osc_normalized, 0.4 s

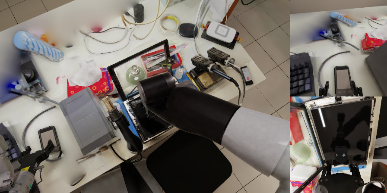R 436 -268 67, 0 4 -100, -100 -1 0, 52. L 423 140 65, 63 -4 -78, -4 -100 2, 69. Camera 325 -200 756, 22 -11 -97, -32 -95 3

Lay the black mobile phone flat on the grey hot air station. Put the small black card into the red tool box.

[-0.005, 0.015, -0.077, -0.013, 0.005, 0.034, -0.46, 0.022, -0.028, -0.065, 0.009, -0.009, 0.033, -1.00]
